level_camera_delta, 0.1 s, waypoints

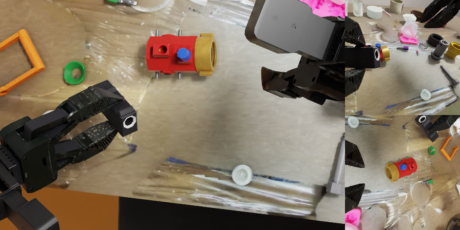R -58 748 138, -52 83 20, 36 1 93, 30. L -278 769 79, 62 63 47, -23 72 -66, 39. Camera 901, -25 96 9, 97 25 0

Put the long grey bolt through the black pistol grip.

R500500499500500501501 L503497507500487487461
